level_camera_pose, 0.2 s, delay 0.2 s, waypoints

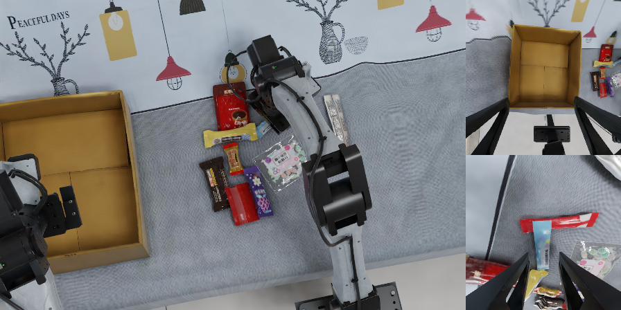R 87 1392 416, 1 100 -1, 65 -1 -76, 46. L -324 1119 185, -11 89 45, 98 1 22, 98. Camera 1419, 0 97 23, 100 0 0
R522848354501600499565499424046 L419780296489589545598501522098

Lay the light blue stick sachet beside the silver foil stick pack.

R521852354500600500566499425046
